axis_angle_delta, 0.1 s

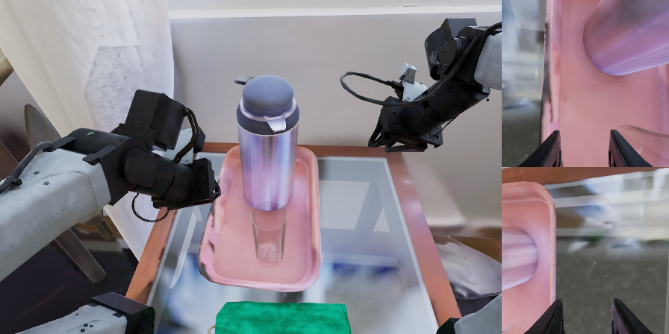R 361 -173 173, 35 33 -88, 1 -94 -35, 33. L 242 148 146, 51 -26 -82, 1 -95 31, 33. Camera -100 8 558, 70 11 -70, 11 -99 -6

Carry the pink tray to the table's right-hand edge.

right position: 1.6 2.2 -2.2; rotation: 0.99 0.04 -0.12 4.6; gripper: 3.2
left position: 2.1 -0.3 -1.5; rotation: -0.82 -0.56 -0.12 6.2; gripper: 3.2
